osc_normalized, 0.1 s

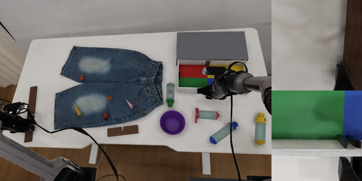R 353 -191 34, 21 0 -98, -4 -100 -1, 22. L 198 632 12, 0 1 -100, 19 -98 -1, 35. Camera 1 1 856, 41 15 -90, 5 -99 -14

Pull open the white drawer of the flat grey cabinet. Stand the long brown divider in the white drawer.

[0.005, 0.001, 0.000, 0.000, 0.000, 0.000, 1.00, 0.000, 0.000, 0.000, 0.000, 0.000, 0.000, 1.00]
